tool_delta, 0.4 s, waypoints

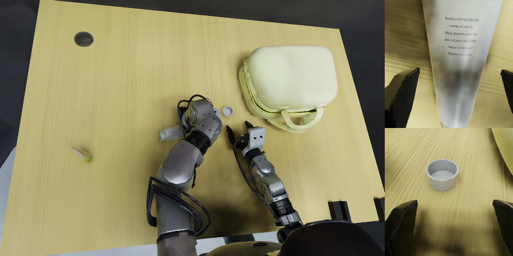R 290 690 225, -26 35 90, 96 2 27, 64. L 109 682 198, -6 100 -2, 29 0 -96, 70. Camera 715, 18 94 29, 98 -19 0

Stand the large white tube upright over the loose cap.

R514488502503504497499 L498499500500498499501
